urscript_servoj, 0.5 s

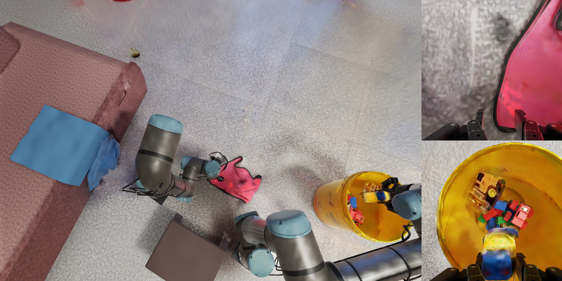R joints 49 -83 82 -89 -90 -166, 500 -566 455, 0 0 -100, -82 -57 0, 43. L joints 20 -75 154 -169 -90 106, 224 91 57, 0 1 -100, 7 -100 -1, 43. Camera 76 3 1386, 24 16 -96, 56 -83 0
servoj([0.8547, -1.4453, 1.4376, -1.5609, -1.5657, -2.8982]) # right
rq_move(129) # right
servoj([0.3497, -1.3141, 2.6917, -2.9451, -1.5669, 1.8520]) # left
rq_move(128) # left

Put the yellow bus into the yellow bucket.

servoj([0.8545, -1.3795, 1.7660, -1.9551, -1.5656, -2.8992]) # right
rq_move(245) # right
servoj([0.3497, -1.3161, 2.6917, -2.9428, -1.5669, 1.8520]) # left
rq_move(129) # left
